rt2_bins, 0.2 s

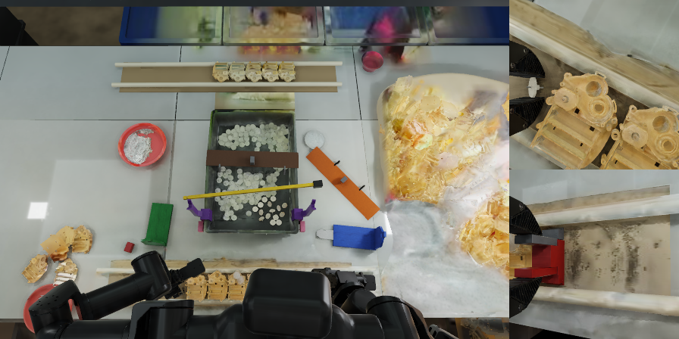R 133 -155 50, 0 26 -96, -100 1 0, 48. L 131 334 14, 0 0 -100, -88 -47 0, 23. Camera 74 59 1389, 35 0 -94, 0 -100 0

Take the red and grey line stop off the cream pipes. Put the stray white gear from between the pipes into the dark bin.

0 128 128 128 128 128 128 247 127 128 128 128 128 128 255
